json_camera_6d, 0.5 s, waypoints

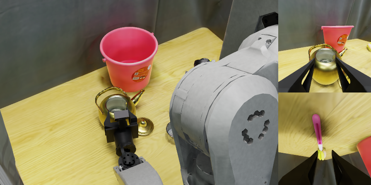R 204 -7 1240, 7 27 96, -96 -23 13, 39. L -70 68 1153, -19 -71 68, 98 -14 13, 59. Camera 1014, 0 -65 -76
{"right": {"position": [0.204, -0.007, 1.240], "rotation": [-0.255, 0.937, -0.240, -0.964, -0.228, 0.133], "gripper": 0.039}, "left": {"position": [-0.070, 0.068, 1.153], "rotation": [-0.006, -0.690, -0.723, 0.981, -0.143, 0.129], "gripper": 0.059}}

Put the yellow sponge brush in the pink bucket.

{"right": {"position": [0.218, 0.005, 1.241], "rotation": [-0.255, 0.936, -0.244, -0.965, -0.230, 0.130], "gripper": 0.040}, "left": {"position": [-0.070, 0.068, 1.153], "rotation": [-0.006, -0.690, -0.724, 0.981, -0.144, 0.128], "gripper": 0.060}}
